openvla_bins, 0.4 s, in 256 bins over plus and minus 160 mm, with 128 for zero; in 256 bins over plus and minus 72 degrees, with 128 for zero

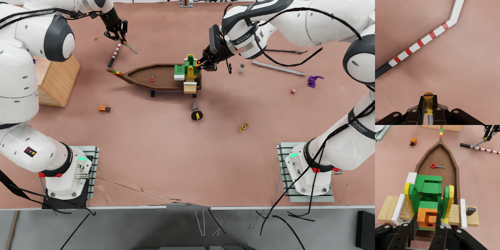R 55 -273 1032, -71 27 66, -1 -93 38, 29. L -332 -433 1168, 22 51 83, 73 -66 21, 15. Camera 1027, 0 -37 -93

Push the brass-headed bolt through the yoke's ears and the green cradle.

128 128 128 128 128 128 1 171 112 72 130 156 131 0
